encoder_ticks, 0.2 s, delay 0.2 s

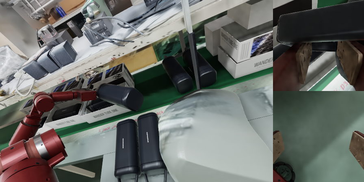R joints 119 -75 -87 -78 19 53 -9, 448 -409 -231, 36 0 -93, 2 -100 0, 74. L joints 83 41 -128 -118 -61 63 -8, 458 692 211, 71 -3 -70, 8 -99 13, 27. Base. Head 46 56. Camera 341 46 628, 32 68 -66, 59 -69 -42
3406,1192,1061,1165,2263,2650,1947,74,2993,2509,592,706,1351,2768,1961,27,0,0,2048,2571,2687

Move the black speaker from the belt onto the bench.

3406,1192,1061,1165,2263,2650,1947,74,3058,2540,452,721,1207,2890,2169,67,0,0,2048,2571,2686
